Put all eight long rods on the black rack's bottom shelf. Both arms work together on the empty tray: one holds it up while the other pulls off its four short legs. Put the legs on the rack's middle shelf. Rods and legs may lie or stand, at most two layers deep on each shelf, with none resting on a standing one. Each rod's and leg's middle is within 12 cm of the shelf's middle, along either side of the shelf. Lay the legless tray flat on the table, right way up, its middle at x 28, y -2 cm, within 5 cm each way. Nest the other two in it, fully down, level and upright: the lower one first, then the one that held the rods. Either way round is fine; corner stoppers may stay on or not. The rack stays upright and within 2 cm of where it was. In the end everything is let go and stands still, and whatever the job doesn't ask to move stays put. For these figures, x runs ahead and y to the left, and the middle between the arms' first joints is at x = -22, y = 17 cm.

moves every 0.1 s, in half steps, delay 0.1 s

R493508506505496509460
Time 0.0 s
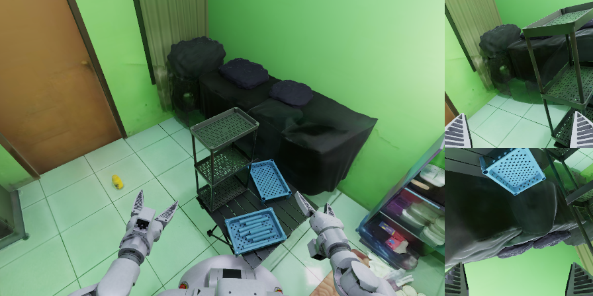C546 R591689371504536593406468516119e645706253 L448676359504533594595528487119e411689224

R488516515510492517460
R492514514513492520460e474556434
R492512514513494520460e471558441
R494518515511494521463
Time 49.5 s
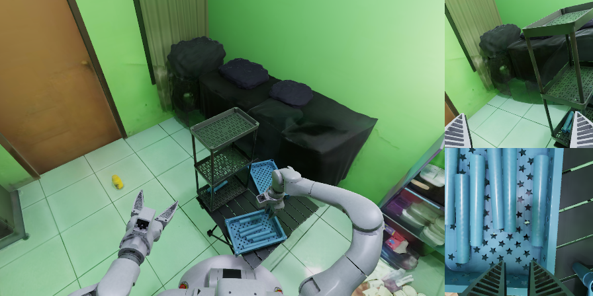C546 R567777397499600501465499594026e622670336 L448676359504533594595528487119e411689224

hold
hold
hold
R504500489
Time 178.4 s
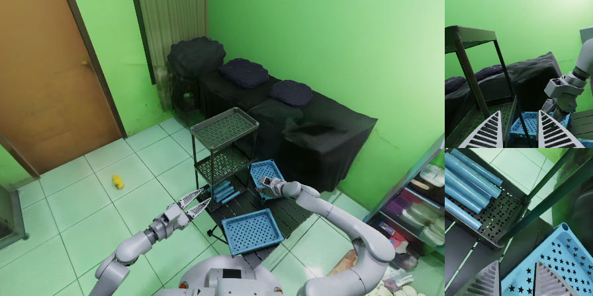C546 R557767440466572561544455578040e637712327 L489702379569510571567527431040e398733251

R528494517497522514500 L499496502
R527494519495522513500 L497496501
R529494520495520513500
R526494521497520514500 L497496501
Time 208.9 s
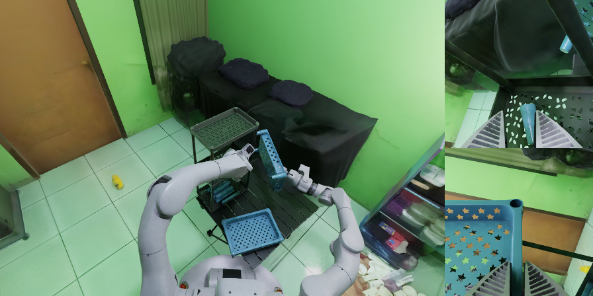C546 R565739455415494552505598520013e623732337 L518721457497560580569559458034e470637332

hold
L500498489502500501507
L501498477500500500507
L504498467
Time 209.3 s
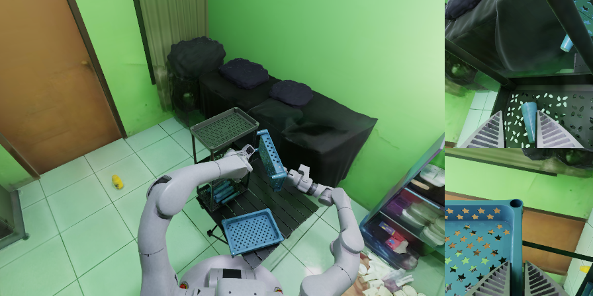C546 R565739455415494552505598520013e623732337 L518721456496560580568560458039e470637331

L502496467
L504496469
L504496469
L504496469
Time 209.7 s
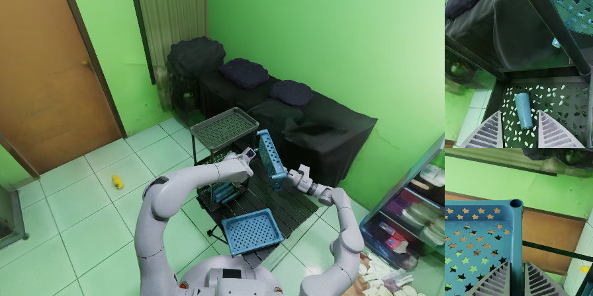C546 R565739455415494552505598520013e623732337 L518721450496560580568560458040e468634328

L502496467
L502496467
L504496467
L504496469
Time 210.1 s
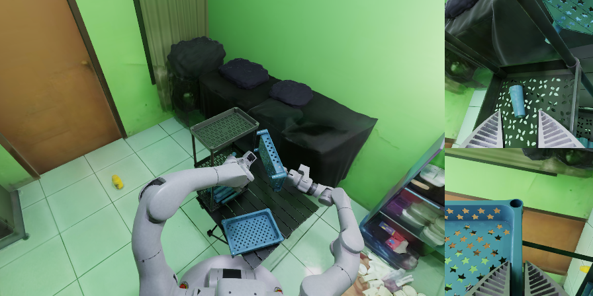C546 R565739455415494552505598520013e623732337 L518720445497560580568560458040e466632325

L502496468
L502498468
L504498469e510484469
L504496469e514484465
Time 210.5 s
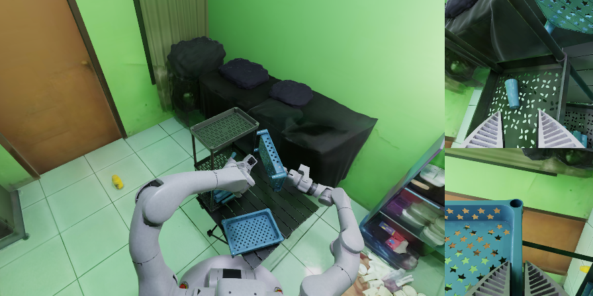C546 R565739455415494552505598520013e623732337 L518720438496560580569559458040e466630321

L506494468
L505498465
L502498467
L502496467
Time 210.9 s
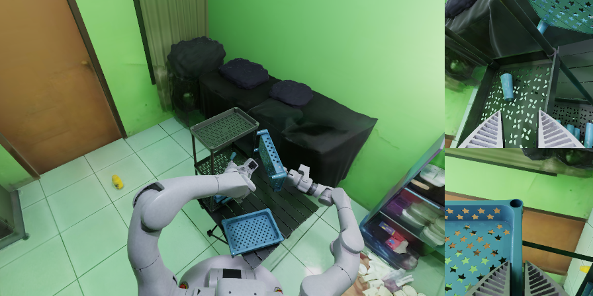C546 R565739455415494552505598520013e623732337 L519719433497560580569560458040e467628316

L502496468e509486465
L503496471e513486462
L507494471503502499500
L510496469501506498500
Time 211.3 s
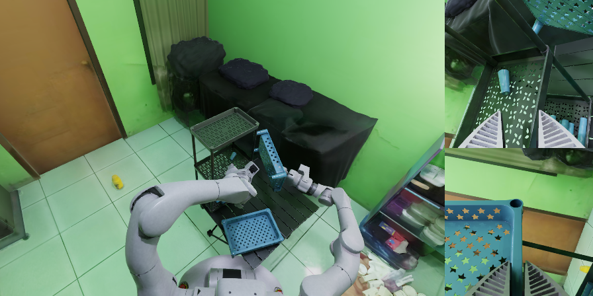C546 R565739455415494552505598520013e623732337 L519718427497560580569560458040e467626311

L512498468501506496500
L517494474502508494500
L521492478502510494500e484492476
L523490479502512494500e482492476
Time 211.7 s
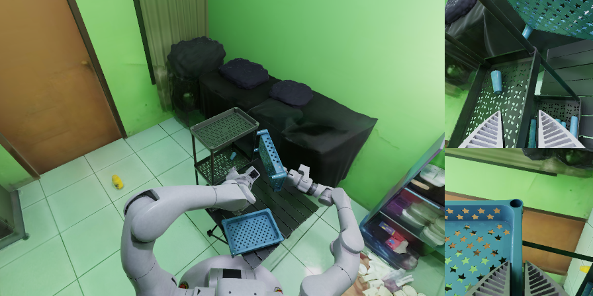C546 R565739455415494552505598520013e623732337 L522718422502559581567559455040e464624307

L521490480504512495500
L524492484505514493500
L529492486505516493500
L529492486503518493500
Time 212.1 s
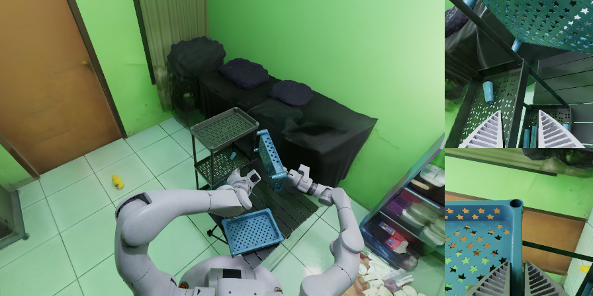C546 R565739455415494552505598520013e623732337 L527716419512556582565558451040e460623305

L527492485503516493500
L527492487504516491500
L529492488504518491500
L527494485504520491500
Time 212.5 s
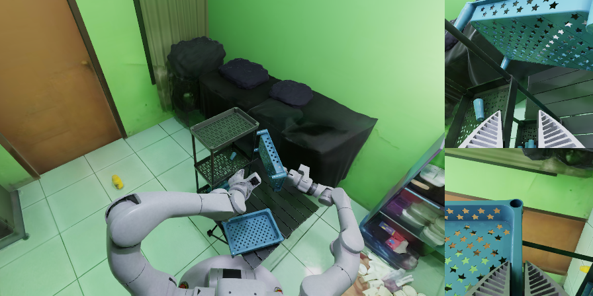C546 R565739455415494552505598520013e623732337 L533714416526552581560557444040e452624305

L527496485504518491500e450514517
L527496485504520491500e448518523
L529496486504522491500
L527498485502520490500
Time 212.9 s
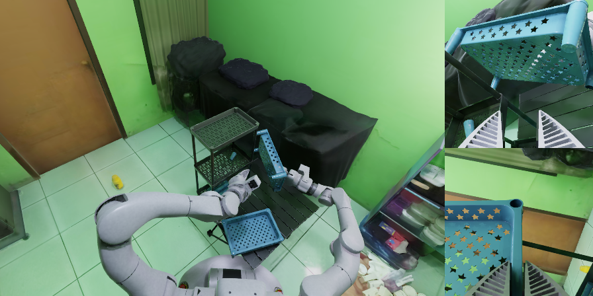C546 R565739455415494552505598520013e623732337 L538712414538548579555557439040e444627307

L527496485502522490500
L527494485504524489500
L527494485504524489500e441536530
L517498490501514492500e461528523
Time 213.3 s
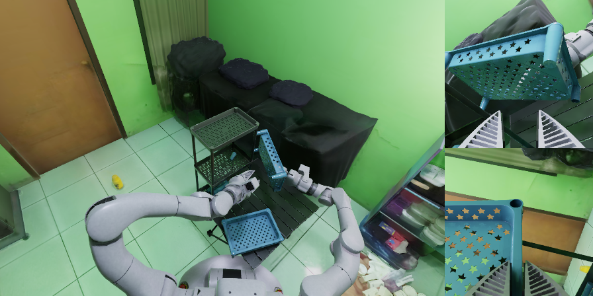C546 R565739455415494552505598520013e623732337 L544711412554542573548556433040e435631311

L514502492498512493500
L519500490503518493500
L519498490503516493500
L517498490501516492500
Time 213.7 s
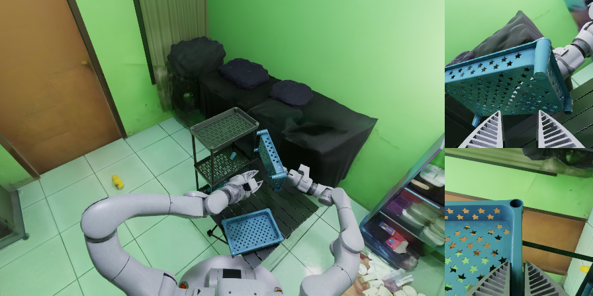C546 R565739455415494552505598520013e623732337 L547710410564537567543556429040e427637315

L517498490501516492500e469530520
L514498492501514492500
L513498494500512494500
L513498494502512494500
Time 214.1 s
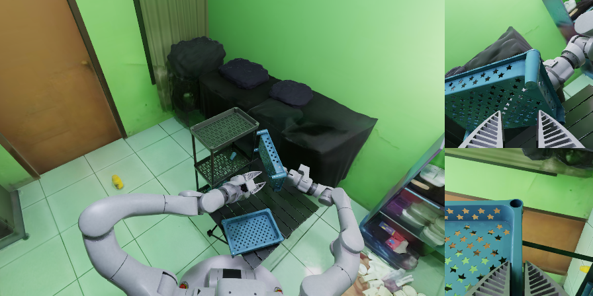C546 R565739455415494552505598520013e623732337 L550709409572533561537556426040e422641318

L513496494502512494500
L510498495500510496500
L508496497500508496500
L509496495501508496500e484522513
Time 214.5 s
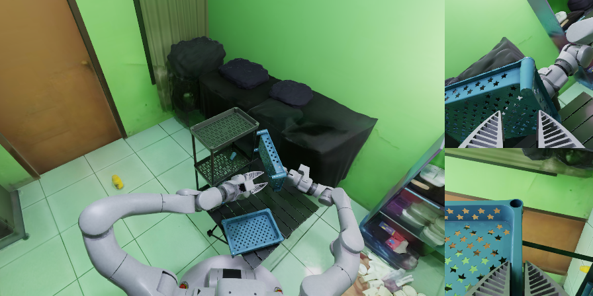C546 R565739455415494552505598520013e623732337 L552708408577530556533556424040e420645320

L509498495501510496500e484522513
L508504497500510496500
L508498497500508494500
L509498495501508496500
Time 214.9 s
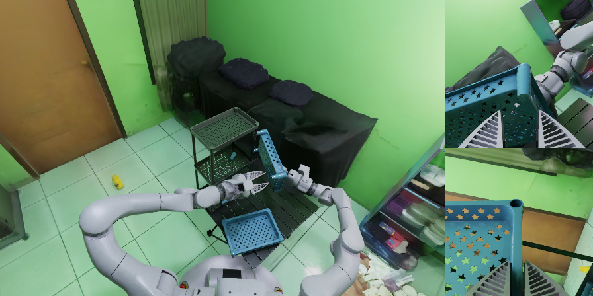C546 R565739455415494552505598520013e623732337 L554708407581528552530557423040e418648322

L510498495501510496500
L510498495501510496500
L509500495500510496500
L506500496500506496500
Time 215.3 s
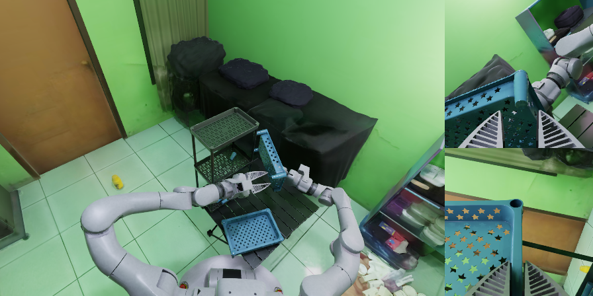C546 R565739455415494552505598520013e623732337 L556707407585525547526557422040e417650324

hold
hold
hold
hold
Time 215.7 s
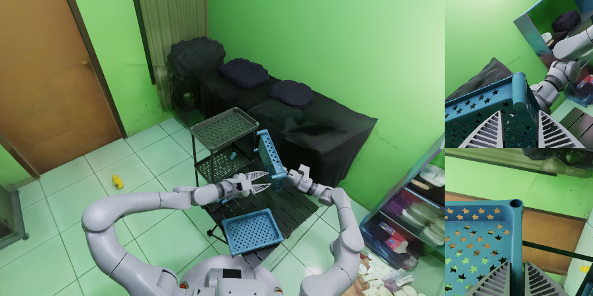C546 R565739455415494552505598520013e623732337 L556708406586524546526557422040e417651326

L513496501
L525496503
L531496504
L530500505
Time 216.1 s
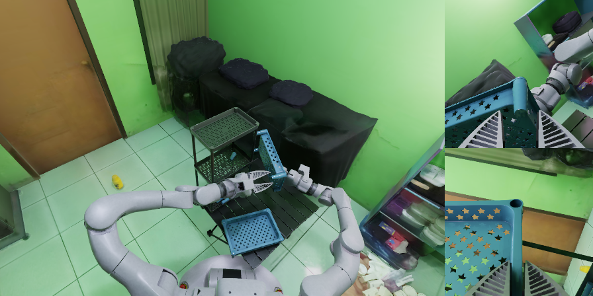C546 R565739455415494552505598520013e623732337 L560706407586523546526557422040e420650327

L525500503
L523502502e513502516
L524500505e513504516
L512508507
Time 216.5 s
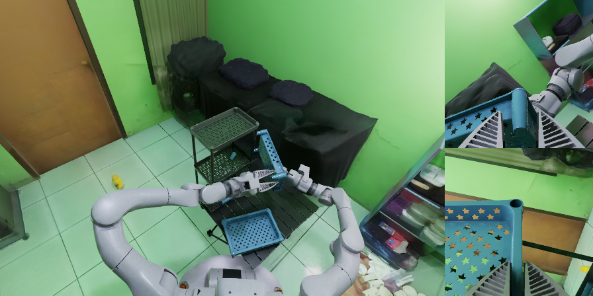C546 R565739455415494552505598520013e623732337 L565705408586523545526558422040e423649330

L505506504
hold
L500502500500500500468
L500502500500500500468
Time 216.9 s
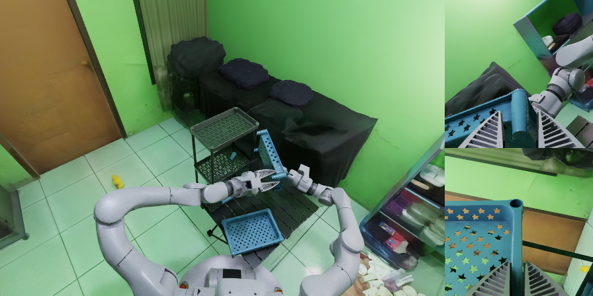C546 R565739455415494552505598520013e623732337 L566706408586523545526557422032e424649331

L500502500499500502485
L500502500497500501492
L500502500498500499492
L500502500498500499492
